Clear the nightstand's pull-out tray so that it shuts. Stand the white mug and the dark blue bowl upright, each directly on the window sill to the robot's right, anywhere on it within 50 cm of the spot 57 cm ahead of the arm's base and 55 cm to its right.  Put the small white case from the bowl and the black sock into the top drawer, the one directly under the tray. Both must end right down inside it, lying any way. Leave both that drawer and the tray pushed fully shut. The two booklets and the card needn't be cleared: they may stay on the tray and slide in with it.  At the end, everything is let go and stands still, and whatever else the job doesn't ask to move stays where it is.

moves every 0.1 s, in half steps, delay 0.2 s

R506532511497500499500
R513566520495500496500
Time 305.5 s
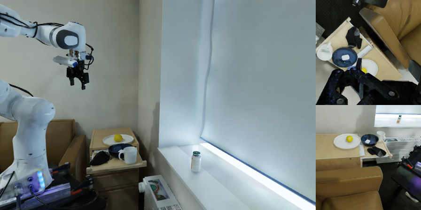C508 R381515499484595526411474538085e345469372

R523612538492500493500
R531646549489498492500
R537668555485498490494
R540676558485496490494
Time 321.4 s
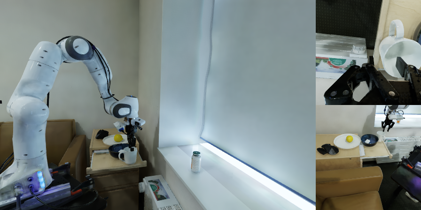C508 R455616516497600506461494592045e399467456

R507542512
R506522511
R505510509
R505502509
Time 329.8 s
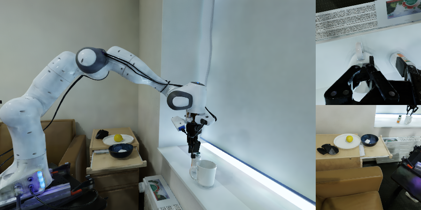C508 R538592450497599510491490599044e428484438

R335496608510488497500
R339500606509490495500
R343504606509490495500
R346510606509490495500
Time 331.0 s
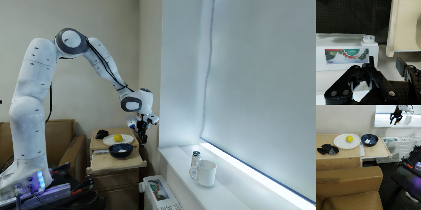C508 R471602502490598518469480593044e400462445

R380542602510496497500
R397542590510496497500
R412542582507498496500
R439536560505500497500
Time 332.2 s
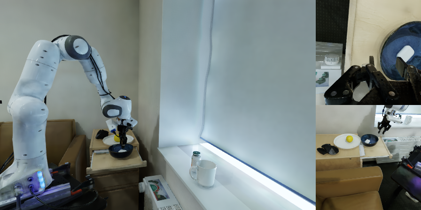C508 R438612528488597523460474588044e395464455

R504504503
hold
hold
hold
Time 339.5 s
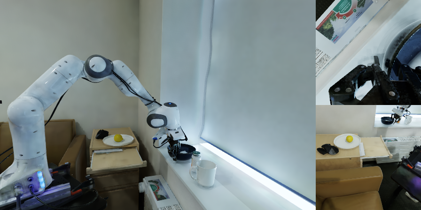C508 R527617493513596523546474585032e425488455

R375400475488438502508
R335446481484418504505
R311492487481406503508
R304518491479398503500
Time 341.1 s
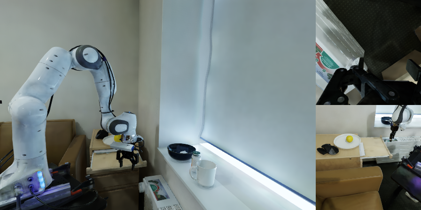C508 R449639494495600493405498532080e408476462

R433544516493440495500
R449522532495450496500
R461506546500460496500
R467498557503466496500
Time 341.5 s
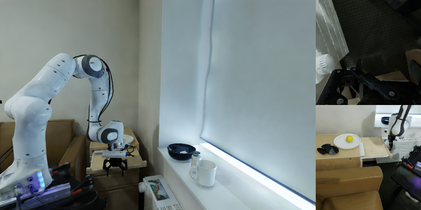C508 R432652496499599487400498496085e404484474

R461496571508474498500
R450496589513480500500
R439496601517484502500
R432496610519488501500
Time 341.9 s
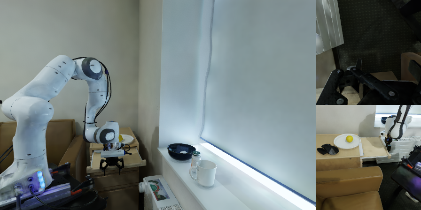C508 R426654504501599488402499481085e400487479

R430496613520490503500
R427496613520494503500
R427496613520496503500
R427496613522496502500
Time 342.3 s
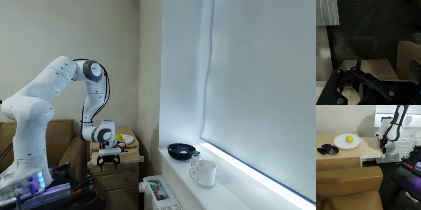C508 R415655520499600497403498474085e398489481

R428498614522496502500
R428498614521498505500
R428498614521498505500
R426498620522498504500
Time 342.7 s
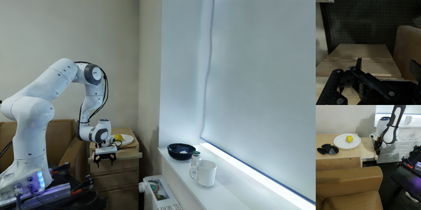C508 R404656535496600507405499470085e396492485

R435496611520498503500
R443496600514498501500
R457496585509500500500
R471494573
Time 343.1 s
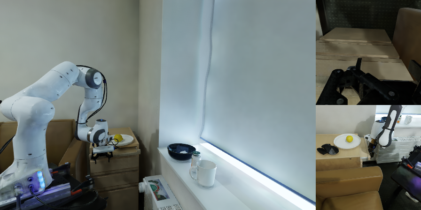C508 R394656551493598516405499468085e395497488

R480492556
R487492543
R490492535
R492492532
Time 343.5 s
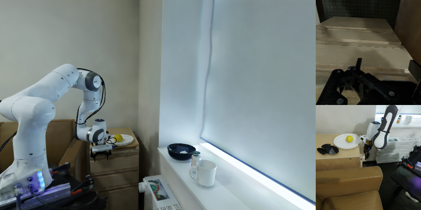C508 R389657561493598521405500468085e392501491

R491490530
R490490528
R491488525
R491486525
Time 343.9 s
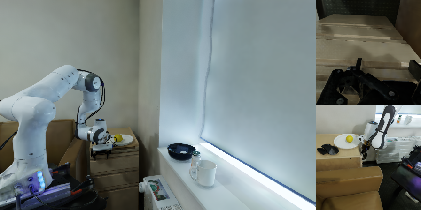C508 R388657565493598520405499468085e391502492

R491484525
R491482525
R493482524
R493480524
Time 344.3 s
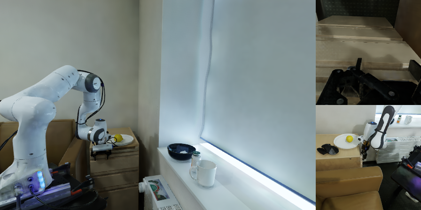C508 R388658565492598519405499469085e390503492

R493480524
R493480524
R500480500
R508480477
R509478454501500493500
R510476431501504490500
R489468429497510477500
R479458445497512474500
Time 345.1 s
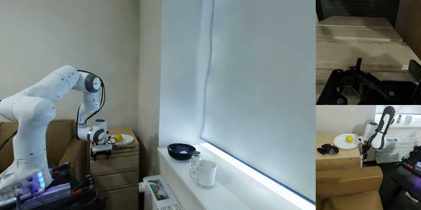C508 R389659563493598520405499469085e389502493

R454444461495518466500
R452438478500516470500
R448436480498522467500
R464440481501520472500
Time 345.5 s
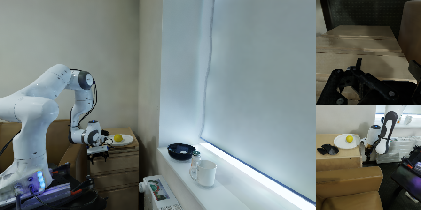C508 R386659556505598517404510474085e374500495

R463442474498526467500
R473450476496522472500
R477456495497534477500
R480466513498546483500
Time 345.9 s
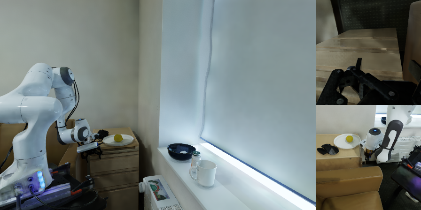C508 R379654554521596515404524483085e348499492

R490474528499552489500
R495480541499550494500
R500484534501536497500
R506488524501522497500
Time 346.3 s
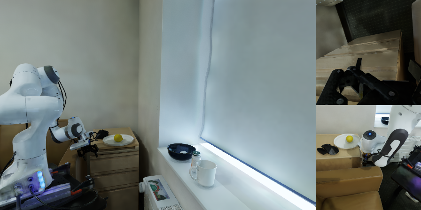C508 R374651555531595508405531501085e331500487

R507488510501512497500
R504486503499508498500
R501484502500508500500
R498482501500506500500
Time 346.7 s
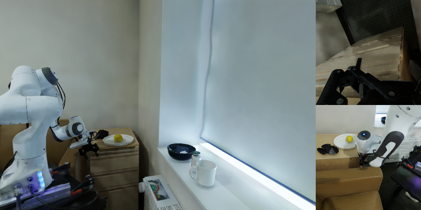C508 R375652558533594506406532510085e329503487

R498482501
R496486497
R495488496
R495492496
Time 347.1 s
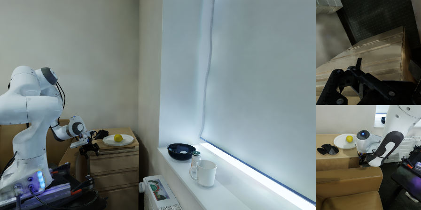C508 R375651559534594505406533513085e328503487

R498494496
R500496496
R502496495
R503498494
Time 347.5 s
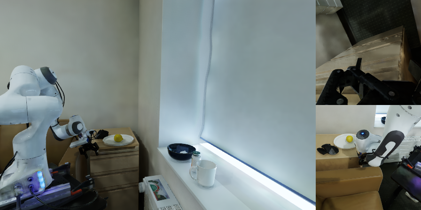C508 R374650559534594505406533513085e328502486

R502500495
hold
hold
hold
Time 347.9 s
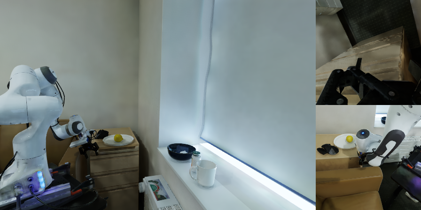C508 R375649558534594505406533513085e328502486

hold
R513500507
R525500509
R537502514
R544502519
R545502524
R548502529
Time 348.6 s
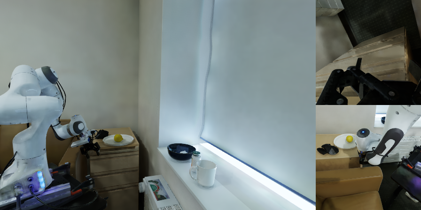C508 R378649558533594504406533514085e329501487

R558502528
R569502526
R570500516
R575500507503500494500
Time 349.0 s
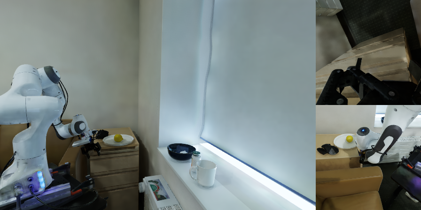C508 R378650558531595503406530513085e332501488

R578500496502500492500
R580500488502500492500
R587498471500500491500
R591498458498500492500
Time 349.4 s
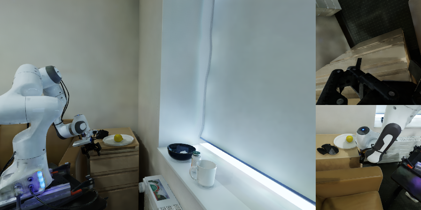C508 R378650558529596503405529513085e334500488

R596498439493500492500
R601498427491500491500
R605498418489500492500
R605496413489500492500
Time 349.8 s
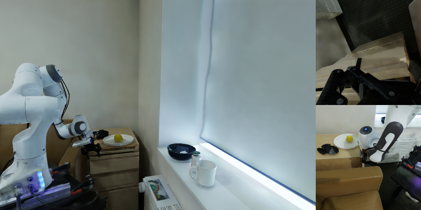C508 R380650553529596501405529512085e335498488

R605496413489500492500
R605496413489500492500
R606496415489500492500
R605496418489500492500
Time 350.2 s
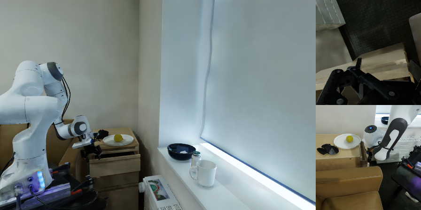C508 R384650540528596494405528510085e337494487

R605494418491498491500
R606494419491498491500
R605494420491498491500
R605494420491500491500
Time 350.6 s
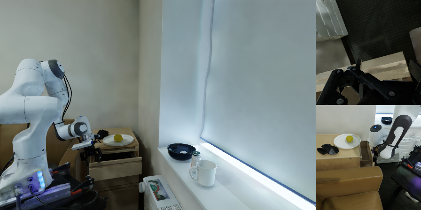C508 R388650528527595487404528507085e340491486

R604494423491500491500
R604494423491500491500
R603494430491498491500
R602492436493498490500
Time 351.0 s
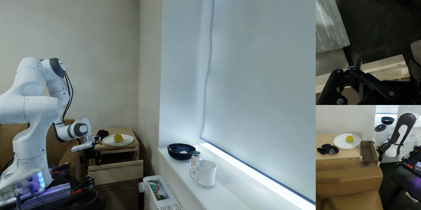C508 R392650515527594480404528505085e343488486

R593492458497498490500
R585492481501500490500
R580492500503498489500
R576494511506498490500
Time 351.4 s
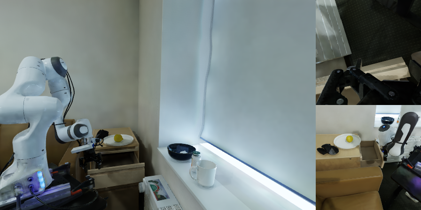C508 R396649505526593475404528504085e345487485

R576494514506498490500
R576494514506498490500
R576494514506498490500
R576494514506498490500
R552494508506498490500
R531496503506498490500
R508496498506498490500
R486498492504500491500
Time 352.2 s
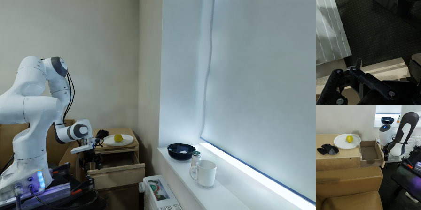C508 R396649504526593475404528503085e345487485

R465494490504500491500
R448490492505500493500
R460452497505500493500
R478416501504502495500
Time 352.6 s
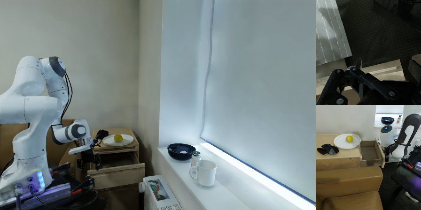C508 R393649502528593475404529503085e342486484

R491380530508502498500
R491356555511504503500
R481376599516504509500
R471404632520502512500
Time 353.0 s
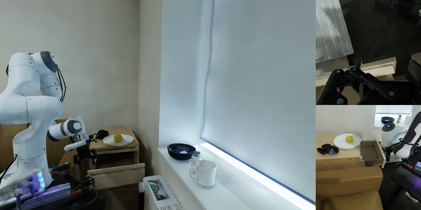C508 R389640504531592478405532502085e336480476

R471432657523502513495
R479448675522500511495
R486458683521498509495
R486464688521498509500
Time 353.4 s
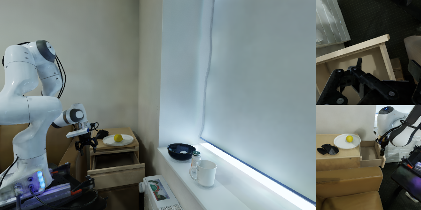C508 R384625521524596488403525506082e341470468

R483466691521498509500
R481470692522498511500
R481476692521498509500
R481482692521496509500
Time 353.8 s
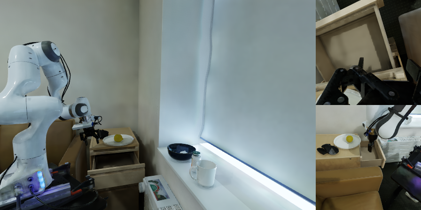C508 R381617547518598500402518508079e346470470

R480486693521496509495
R478490694521496509495
R476492695521496509494
R476494695521496509500
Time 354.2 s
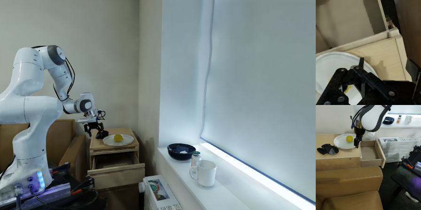C508 R377610573512598514401511509075e349474476

R475496693521496509500
R474498691519496510500
R475504673516496509500
R476508657516496509500
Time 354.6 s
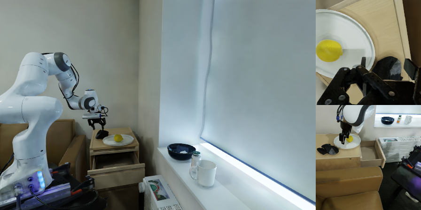C508 R374604599506596526400504509071e352482483

R479516625513498507500
R482522601509498504500
R484526568
R485528544
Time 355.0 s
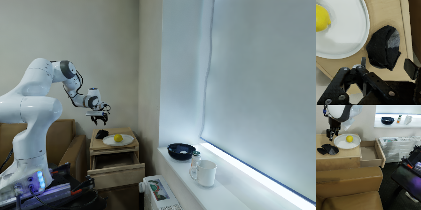C508 R372600618502594534400500508071e355491490

R486530528
R488528520
R488528516
R490528515
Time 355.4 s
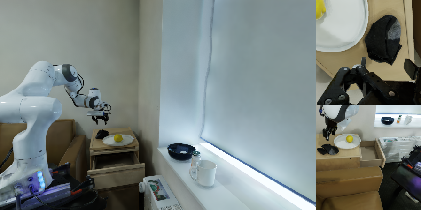C508 R371600623502593536400499508071e355495493

R492524514
R495516512
R498506508
R497498504
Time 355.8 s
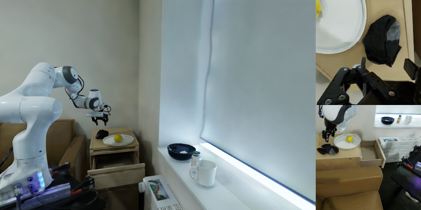C508 R370603624501594535400499507071e355498494

R500494500
R499494498
R500496496
R502498495
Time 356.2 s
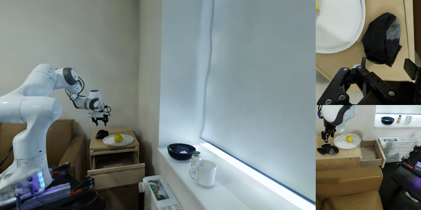C508 R370604626501593536400499507071e355500495

R502498495
R502498495
R499498494
R499498494
R499498494
R499498494
R499498494
R499498494
R499498494
R500498496
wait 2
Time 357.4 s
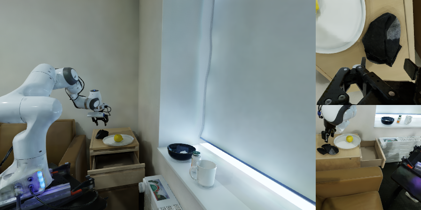C508 R370604625501593535400498508071e355499494

hold
hold
hold
hold
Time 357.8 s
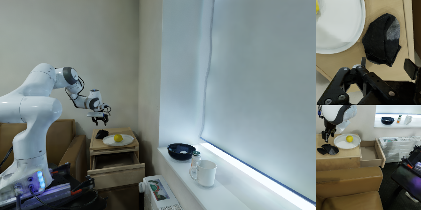C508 R370603625501594535400498508071e355499495

R501528515503500501500
R503556530505502502500
R503580544505502502500
R508594557507502501500
R510592565509502500500
R509582566509502500500
R507564562510502501500
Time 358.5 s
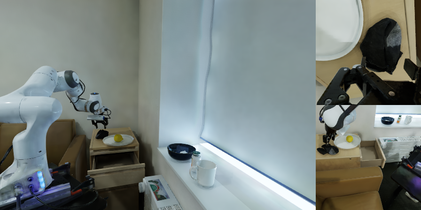C508 R369612626500594534400498508071e356505497

R505548556510502501500
R504532545510502501500
R505520538509502500500
R504512532507502501500
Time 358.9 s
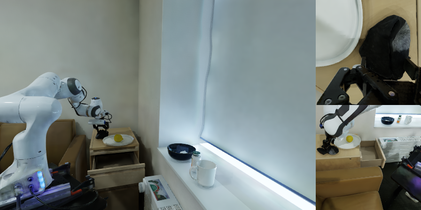C508 R370621630501594535400498508071e357514500

R504510528507502501500
R504510525507502501460
R506512524504502500460
R505510522504500500460
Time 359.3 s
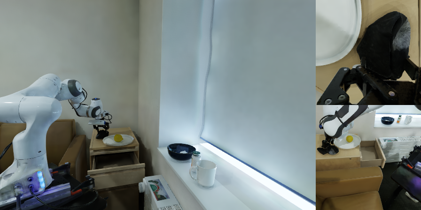C508 R370621631501593536400498508070e358517500

R502504520504500500460
R499500514504500500460
R499496510503500501460
R497494504503500501469
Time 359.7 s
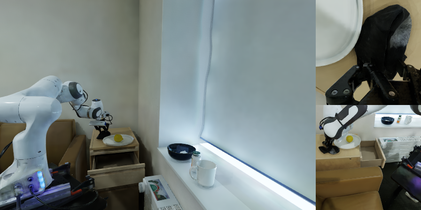C508 R371623633501593537400498509036e358520501

R498494501500500500478
R498496496500500500487
R498498496500500500489
R500498496500500500489
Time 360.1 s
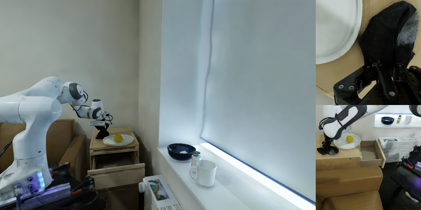C508 R371623635501592538400497509011e359521501

R500498496500500500489
R500498496
R499498494
R499498494
R501500493
R501498493
R499498494
R499496494
R498496496
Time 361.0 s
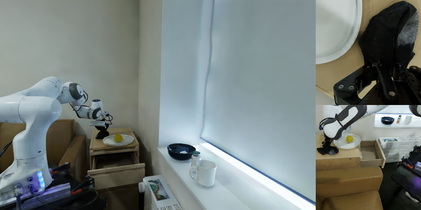C508 R371623635501592539400497509011e359521501

R498498496
hold
hold
hold
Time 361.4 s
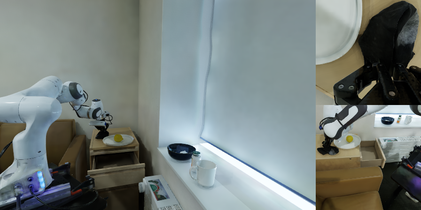C508 R371623634501592538400497509011e359521501

hold
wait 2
R503468501
R503434501
R506392490
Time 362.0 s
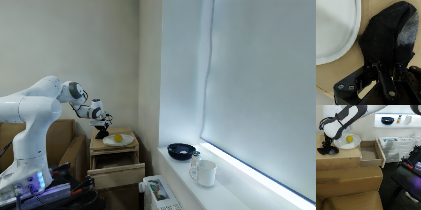C508 R370623634501592538400497509011e358519501

R511362474
R525364434493498499490
R539376397490500499490
R554416357487500498490
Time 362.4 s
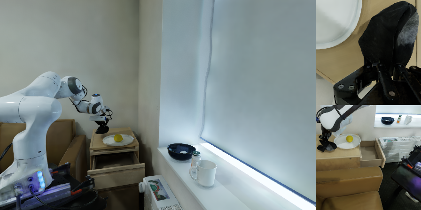C508 R371608636500591542400496509011e358510498

R561448332487500498490
R565472319490500499490
R564484317492500498490
R564486317493500499490
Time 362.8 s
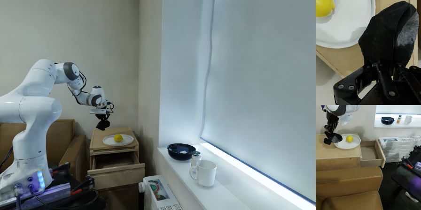C508 R378595620501592538401497510011e360490490

R564482324
R566478328
R564476333497500504490
R563474339
